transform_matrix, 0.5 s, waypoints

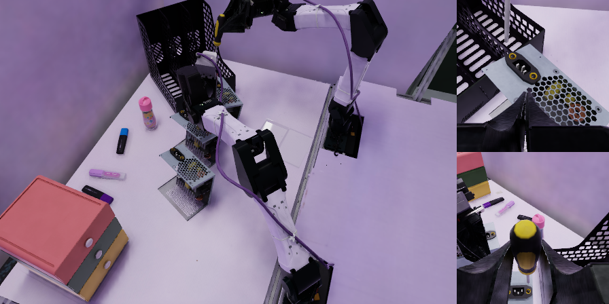R 435 -274 342, 68 72 9, 73 -69 -2, 26. L 429 -177 187, 8 -97 -22, -100 -9 1, 0. Camera 84 595 942, 21 -57 -80, -94 -35 0
right matrix: -0.050 0.728 0.684 0.435 -0.076 -0.686 0.724 -0.274 0.996 -0.016 0.089 0.342; gripper: 0.026
left matrix: 0.027 -0.996 0.084 0.429 -0.217 -0.088 -0.972 -0.177 0.976 0.008 -0.218 0.187; gripper: 0.000

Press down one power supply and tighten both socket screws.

right gripper: 0.000
left matrix: 0.024 -0.997 0.074 0.427 -0.219 -0.077 -0.973 -0.177 0.976 0.007 -0.220 0.182
